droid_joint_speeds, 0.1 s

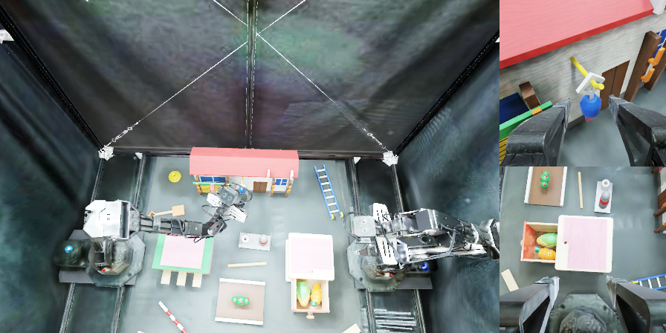R joints -2 -50 20 1 92 -1, -5 -302 341, 0 45 -89, 100 2 0, 45. L joints 8 15 29 103 49 -132, 225 25 126, 81 -48 -34, -51 -86 -1, 39. Camera -216 4 1238, 43 -1 -90, 2 -100 2

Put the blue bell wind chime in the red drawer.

[0.00, 0.00, 0.00, 0.00, 0.00, 0.00, 0.30, 0.00, 0.00, 0.00, 0.00, 0.00, 0.00, 0.40]
